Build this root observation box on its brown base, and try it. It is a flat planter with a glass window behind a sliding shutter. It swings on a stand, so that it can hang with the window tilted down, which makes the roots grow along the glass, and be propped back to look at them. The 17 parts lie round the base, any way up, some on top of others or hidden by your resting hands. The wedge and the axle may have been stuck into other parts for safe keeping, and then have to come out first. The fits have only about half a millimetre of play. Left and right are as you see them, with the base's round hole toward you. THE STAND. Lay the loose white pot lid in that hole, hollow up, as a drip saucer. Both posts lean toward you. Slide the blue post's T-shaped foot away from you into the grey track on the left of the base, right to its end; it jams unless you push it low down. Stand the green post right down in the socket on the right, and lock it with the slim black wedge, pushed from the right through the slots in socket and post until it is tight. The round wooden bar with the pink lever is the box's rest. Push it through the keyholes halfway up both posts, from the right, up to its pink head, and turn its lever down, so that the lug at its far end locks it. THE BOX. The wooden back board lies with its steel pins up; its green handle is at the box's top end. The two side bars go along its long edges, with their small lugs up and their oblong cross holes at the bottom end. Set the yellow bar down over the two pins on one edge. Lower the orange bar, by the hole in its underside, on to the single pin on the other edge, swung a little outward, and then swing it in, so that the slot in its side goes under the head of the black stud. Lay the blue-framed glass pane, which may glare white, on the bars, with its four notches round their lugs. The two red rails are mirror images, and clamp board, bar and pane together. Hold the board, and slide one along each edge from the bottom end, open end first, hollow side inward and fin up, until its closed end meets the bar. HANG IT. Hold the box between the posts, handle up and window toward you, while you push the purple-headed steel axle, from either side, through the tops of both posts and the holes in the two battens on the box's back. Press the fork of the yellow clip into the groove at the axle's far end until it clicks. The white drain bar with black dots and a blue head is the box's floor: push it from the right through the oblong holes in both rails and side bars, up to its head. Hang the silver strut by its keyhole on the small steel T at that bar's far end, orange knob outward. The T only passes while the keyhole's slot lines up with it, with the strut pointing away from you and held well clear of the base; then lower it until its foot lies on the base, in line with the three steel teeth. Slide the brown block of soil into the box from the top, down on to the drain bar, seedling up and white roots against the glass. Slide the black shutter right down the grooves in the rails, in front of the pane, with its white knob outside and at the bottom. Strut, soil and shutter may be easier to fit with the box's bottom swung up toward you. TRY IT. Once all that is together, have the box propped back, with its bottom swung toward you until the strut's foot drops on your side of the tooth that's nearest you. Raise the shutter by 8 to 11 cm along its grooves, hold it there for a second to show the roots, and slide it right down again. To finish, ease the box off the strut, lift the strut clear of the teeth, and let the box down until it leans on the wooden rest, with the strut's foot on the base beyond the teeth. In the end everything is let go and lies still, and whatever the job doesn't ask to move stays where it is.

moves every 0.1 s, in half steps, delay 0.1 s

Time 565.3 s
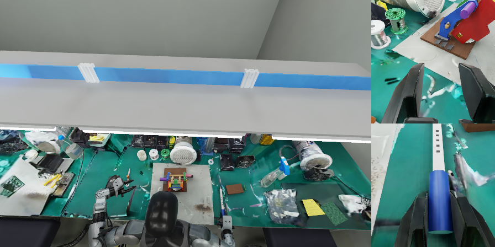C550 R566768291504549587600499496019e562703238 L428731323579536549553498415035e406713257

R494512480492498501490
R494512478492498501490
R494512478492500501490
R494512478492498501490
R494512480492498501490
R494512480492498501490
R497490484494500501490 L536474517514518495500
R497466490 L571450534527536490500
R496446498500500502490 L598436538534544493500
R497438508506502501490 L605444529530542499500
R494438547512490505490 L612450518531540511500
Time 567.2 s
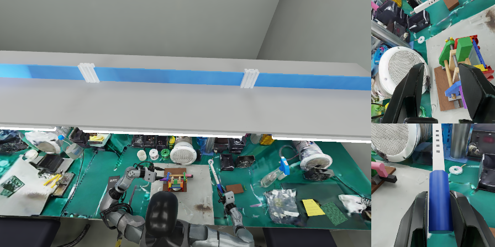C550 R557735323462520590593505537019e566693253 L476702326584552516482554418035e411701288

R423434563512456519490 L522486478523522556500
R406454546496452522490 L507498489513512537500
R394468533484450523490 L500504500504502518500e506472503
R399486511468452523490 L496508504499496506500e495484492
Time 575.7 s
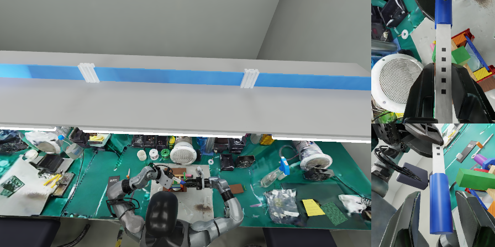C550 R502711318401511499508579561034e562696279 L488709324566574514456553428015e419692299

R506512495531494459500
R508512495531492459500
R508512497530492457500
R510514497530494457500
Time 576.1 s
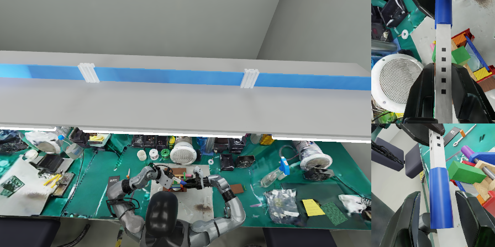C550 R502712317406535499522562575034e563691278 L488709324566574514456553428015e419692299

R510514497530496457500
R510514497530494457500
R510512499530494457500
R512514499530494457500
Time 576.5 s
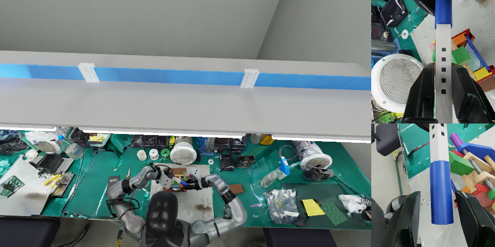C550 R503713316418556503531540586034e563686278 L488709324566574514456553428015e419692299

R514514501530496457500
R512510501520498472500
R510508503509500485500
R508506505504502496500
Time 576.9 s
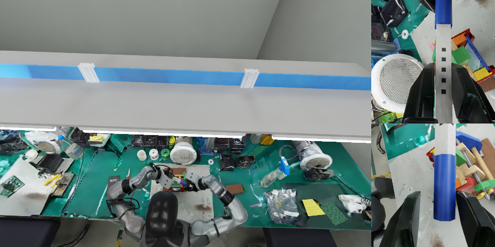C550 R504714316430571510534520592034e562683278 L488709324566574514456553428015e419692299

R505504506
R502502504
R502502504
R502502504
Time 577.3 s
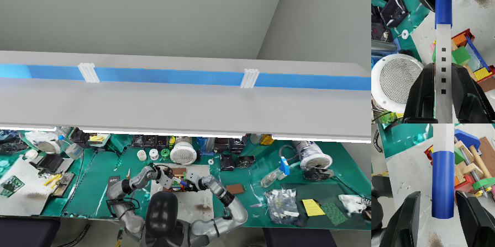C550 R505715316431572511534518592034e562683278 L488709324566574514456553428015e419692299

R502502504
R502502504
R502502504
R502502504
R502502504
R502502504
R502502502
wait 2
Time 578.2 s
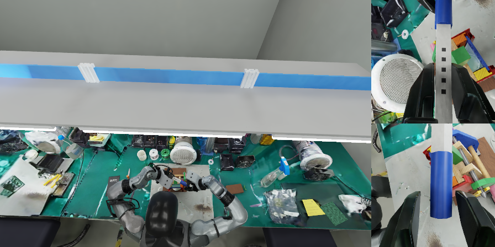C550 R505715316431572512534518592034e562683278 L488709324566574514456553428015e419692299

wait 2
R502502500498500500466
R502500500498500500466
R500500500500500500480
R500500498498500500482
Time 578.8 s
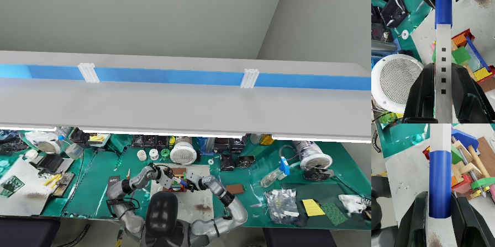C550 R505715316431572512535518592019e562683278 L488708324566573514456553428015e419692299

R500500500498500500482
R500502500498500500482
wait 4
L500500500500500498530
L500500500500500498530
L500502498500500500523
L498504498498500500505
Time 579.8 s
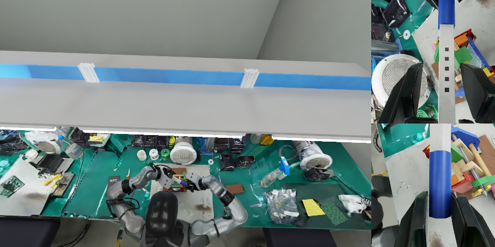C550 R505715316431572511535519592019e562684278 L488708324567573515456554428041e419692299

L498504498
L498504498
L498506498
L498506498
L498506498
L498504498
L498504498
L500504498
L500504498
L500504498
L500504498
L485490493
L473476490
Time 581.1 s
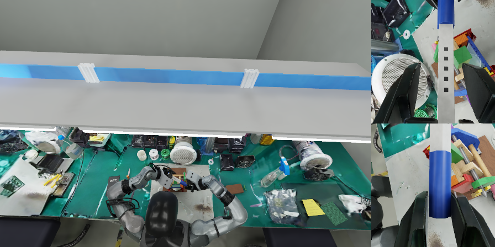C550 R505715316431572511535519592019e562684278 L488708324567573515457555428043e419691299

L465464487
L465460485
L469460493492506479500
L474462500486510457500
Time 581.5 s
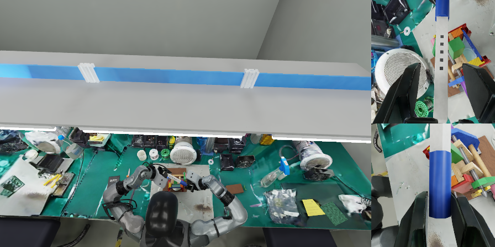C550 R505715316431572511535519592019e562684278 L482703323567572515458554427043e415690295

L480462504483510443500
L484452503488510437500
L488454501488508437500
L490456499488506435500
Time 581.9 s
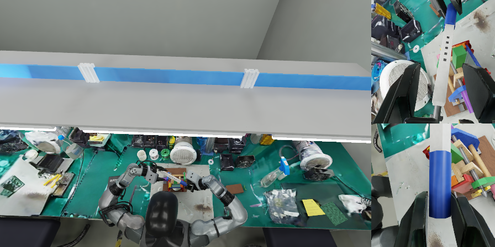C550 R505715316431572511535519592019e562684278 L477699324587549504472556422043e411696289

L493460493488504435500
L495464488488502435500
L496480476488498435500
L495494466488494437500
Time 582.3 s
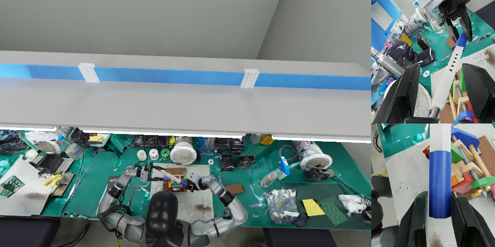C550 R505715316431572511535519592019e562684278 L476695324599514502494554416043e409704283

L494532452492490455500e482530433
L491558447496488472500e486520429
R512496523512498519490 L507588465498492502500
R526492546522498540490 L523600488500500522500
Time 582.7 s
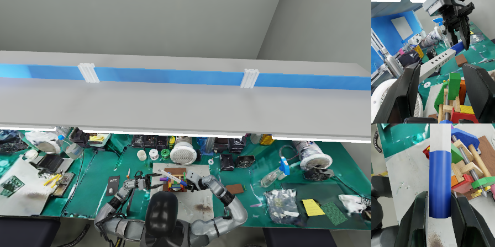C550 R505715317430570511534519592019e562684277 L474704318599491512515545412043e407711274

R551496556533496551490 L550598520497508534500
R563490553541492555490 L566596540489510539500
R589506528542490541490 L549568528488508527500
R605520505540492527490 L519546508487504517500
